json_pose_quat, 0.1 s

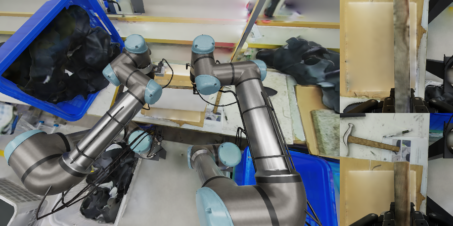R 298 -32 286, -2 0 -100, -100 -1 2, 22. L 292 209 283, -1 1 -100, -100 -1 1, 22. Camera -93 -3 981, 33 12 -94, 14 -99 -8
{"right": {"position": [0.298, -0.032, 0.286], "rotation": [0.007, 0.711, -0.703, -0.004], "gripper": 0.022}, "left": {"position": [0.292, 0.209, 0.283], "rotation": [0.000, -0.711, 0.703, 0.005], "gripper": 0.022}}

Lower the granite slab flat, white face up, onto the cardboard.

{"right": {"position": [0.299, -0.031, 0.286], "rotation": [0.003, 0.712, -0.703, -0.003], "gripper": 0.000}, "left": {"position": [0.294, 0.209, 0.283], "rotation": [0.000, -0.711, 0.703, 0.002], "gripper": 0.000}}
